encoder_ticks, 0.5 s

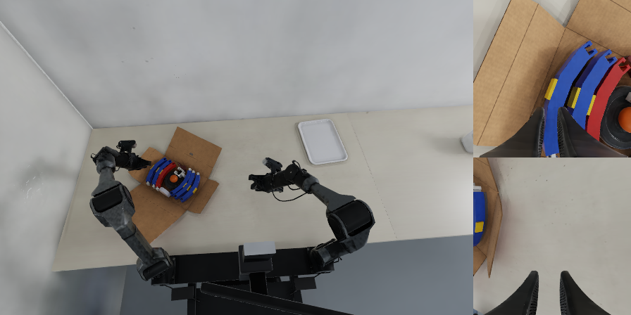R joints 22 92 -48 51 38 -4, 278 -78 128, 16 56 -82, -15 -80 -58, 18. L joints 25 119 -87 -27 55 50, 432 415 97, 31 -27 -91, -20 -96 21, 11. Camera -99 27 1070, 49 -3 -87, -7 -100 0
2295,3093,1500,2627,2478,1998,18,2329,3402,1063,1738,2674,2618,11

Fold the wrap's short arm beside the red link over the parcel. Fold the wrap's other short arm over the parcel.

2372,3223,1430,2769,2452,2000,12,2432,3446,994,1674,2697,2693,10
